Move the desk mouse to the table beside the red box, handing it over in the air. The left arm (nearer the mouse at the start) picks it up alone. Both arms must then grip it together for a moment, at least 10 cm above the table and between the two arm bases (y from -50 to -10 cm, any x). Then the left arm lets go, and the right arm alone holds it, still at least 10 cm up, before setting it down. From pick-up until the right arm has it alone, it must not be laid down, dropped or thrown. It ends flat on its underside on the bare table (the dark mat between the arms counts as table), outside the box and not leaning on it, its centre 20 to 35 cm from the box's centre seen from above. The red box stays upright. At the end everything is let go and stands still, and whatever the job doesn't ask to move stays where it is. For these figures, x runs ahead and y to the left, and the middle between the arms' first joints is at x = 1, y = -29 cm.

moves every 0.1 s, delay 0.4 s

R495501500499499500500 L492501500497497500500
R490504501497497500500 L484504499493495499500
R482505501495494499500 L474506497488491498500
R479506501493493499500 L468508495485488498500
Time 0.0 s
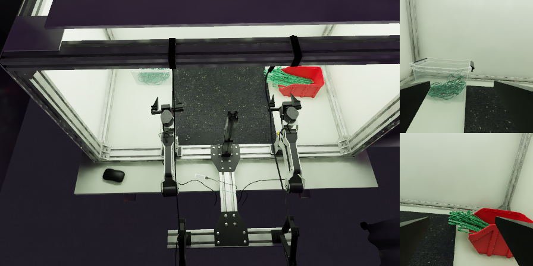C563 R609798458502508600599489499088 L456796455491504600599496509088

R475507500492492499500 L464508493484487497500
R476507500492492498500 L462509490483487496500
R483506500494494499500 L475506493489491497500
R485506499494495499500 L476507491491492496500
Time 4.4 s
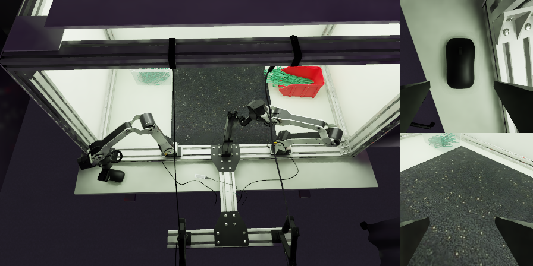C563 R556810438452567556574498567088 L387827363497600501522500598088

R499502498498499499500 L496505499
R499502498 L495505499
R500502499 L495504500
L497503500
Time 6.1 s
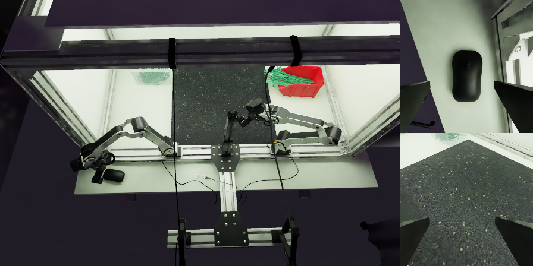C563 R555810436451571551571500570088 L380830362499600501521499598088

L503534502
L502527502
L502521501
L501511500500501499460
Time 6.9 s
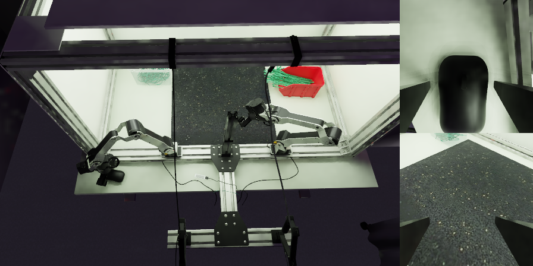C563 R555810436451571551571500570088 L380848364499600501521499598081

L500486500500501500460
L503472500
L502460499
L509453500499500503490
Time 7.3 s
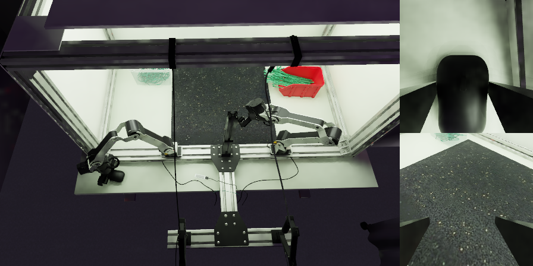C563 R555810436451571551571500570088 L380848364500600501521499598064

L516451502499500504490
L527456510499500503490
L533461517
L530471525
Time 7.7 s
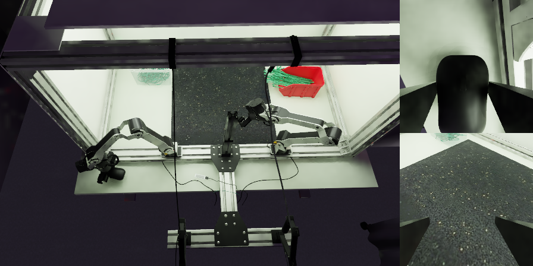C563 R555810436451571551571500570088 L383840365503600502522498598064

L522478529
L517484527
L513486530
L509487534
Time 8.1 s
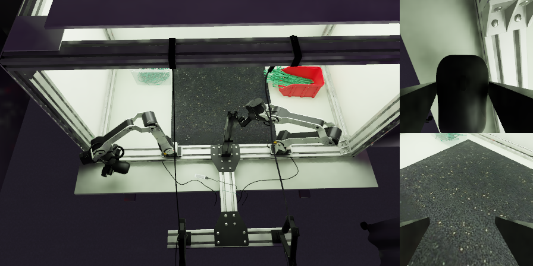C563 R555810436451571551571500570088 L393825370502600501522498598064

L506489533
L504490534
L503491536
L502491534
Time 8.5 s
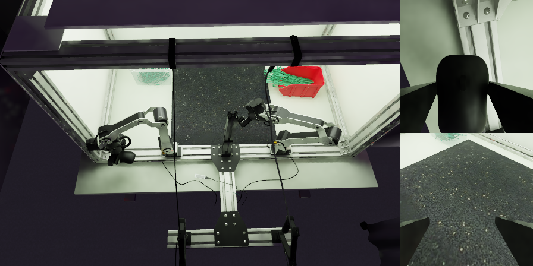C563 R555810436451571551571500570088 L399819381501600501521499598064

L501491534
L500491534
L501492531
L501494525
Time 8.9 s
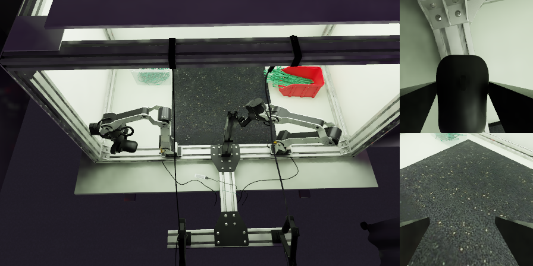C563 R555810436451571551571500570088 L401817395501600501521499598064

L500495521
L500496517
L500497514
L500498511
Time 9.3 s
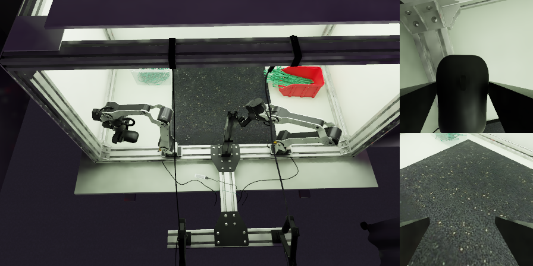C563 R555810436451571551571500570088 L402814407500600501522499598064

L500498509
L500498508
L500497508
L500497508
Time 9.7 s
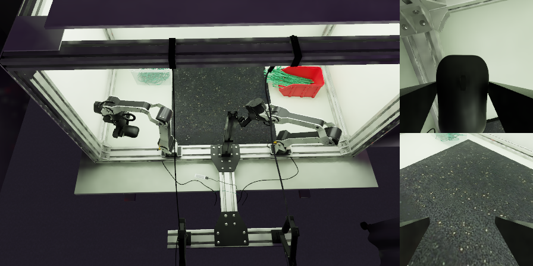C563 R555810436451571551571500570088 L402813413500600501522499597064

L500498507
L500499504
L500499502
hold
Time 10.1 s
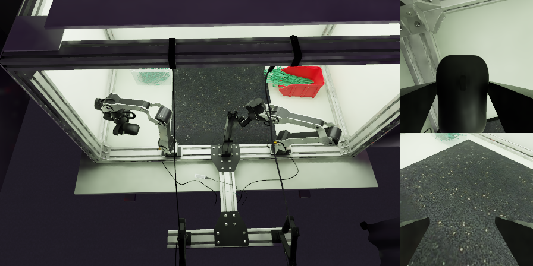C563 R555810436451571551571500570088 L402813416500600501522499597064

hold
L500499502
L501498507
L502498514500501500490
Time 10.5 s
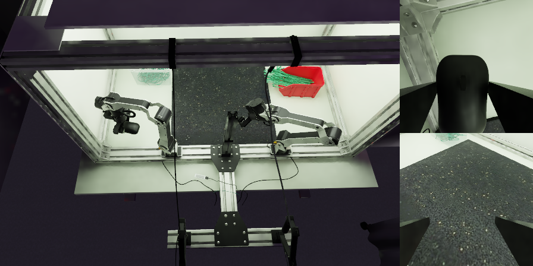C563 R555810436451571551571500570088 L402813417500600501523499597064

L504499522500503500490
L507499529500504500490
L510499535500505500490
L514498540500506500490
L519499544500507500490
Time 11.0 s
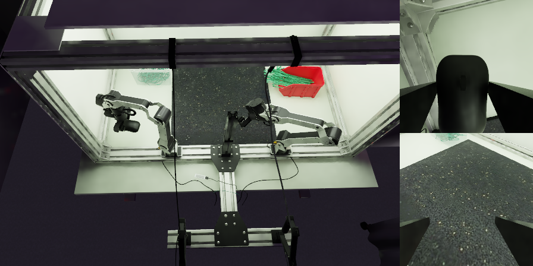C563 R555810436451571551571500570088 L403812421500600501523499597064

L525499548500507500490
L532499551500507500490
L540499552500508500490
L548499551499509500490
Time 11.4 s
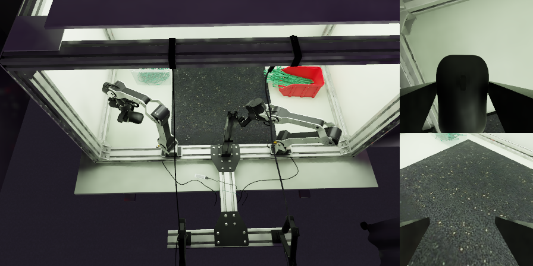C563 R555810436451571551571500570088 L408812435500600501528499596064

L555500549499510500490
L563500546500510500490
L570501540500510500490
L577501534500510500490
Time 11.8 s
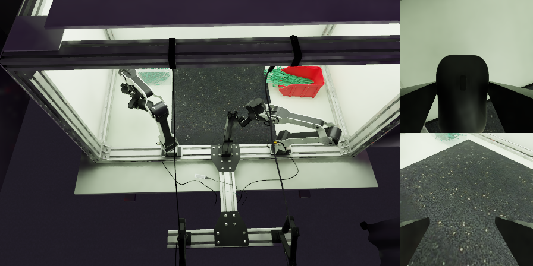C563 R555810436451571551571500570088 L421811455500600501536499593064

L581501526500510500490
L585501518500510500490
L586502509500510500490
L586502500500510500490
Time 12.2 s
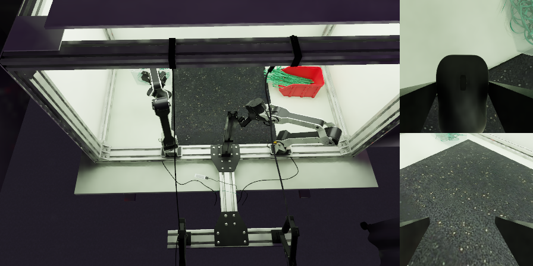C563 R555810436451571551571500570088 L447812472501600501545499589064

L584502492500509500490
L581502484500509500490
L577502478500508500490
L570502473500508501490
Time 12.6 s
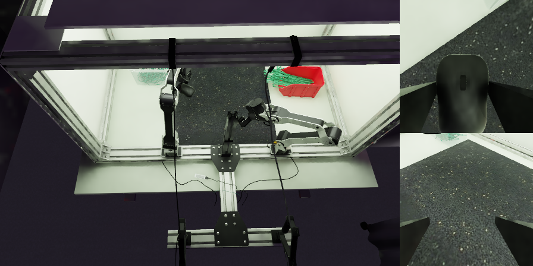C563 R555810436451571551571500570088 L480812478501600501555499584064

L563502470500507500490
L556502469501507500490
L547502469500506500490
L539502472500505500490
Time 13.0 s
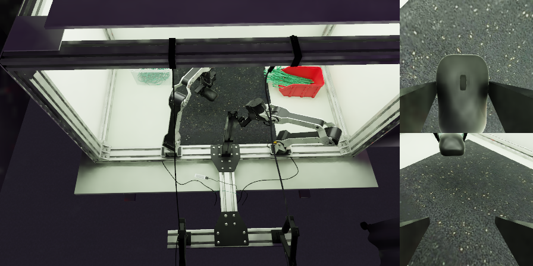C563 R555810436451571551571500570088 L511813471501600500563499578064

L530501477500504500490
L521501482
L512500489
L505500496
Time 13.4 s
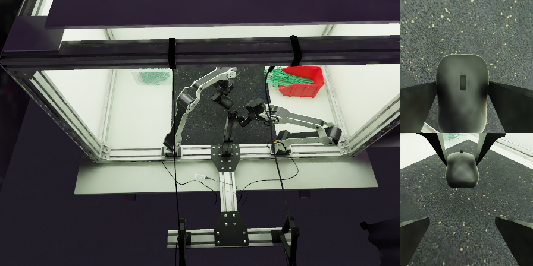C563 R555810436451571551571500570088 L532814459501600500568499573064

hold
hold
hold
hold
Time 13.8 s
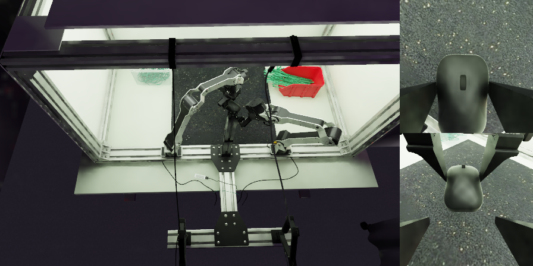C563 R555810436451571551571500570088 L539815452501600500571499571064

R494501506
R488503511
R485504515
R486505514
R488505512
R490505510
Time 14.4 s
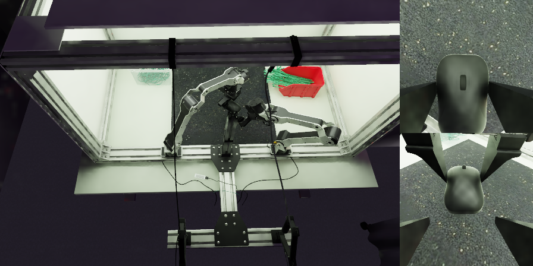C563 R554811437450571551571500570088 L539814452501600500571499571064

R494503506
R495502505500500500490
R494501505500500500490
R494501506500500500494
